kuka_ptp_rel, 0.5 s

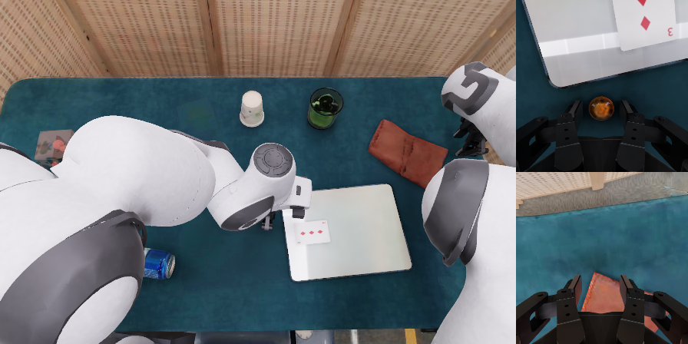R joints -4 41 -20 -97 18 135 12, 627 -498 65, 0 0 -100, -100 0 0, 45. L joints -13 22 -17 -141 20 161 -3, 396 -12 17, 0 1 -100, -100 0 0, 44. Camera 147 -22 891, 38 5 -92, 12 -99 -1

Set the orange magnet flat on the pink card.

R: GRIP(45.3)
L: PTP_REL {A1 0.91, A2 -0.57, A3 -0.95, A4 -0.06, A5 -1.22, A6 -0.98, A7 1.19}
L: GRIP(28.8)
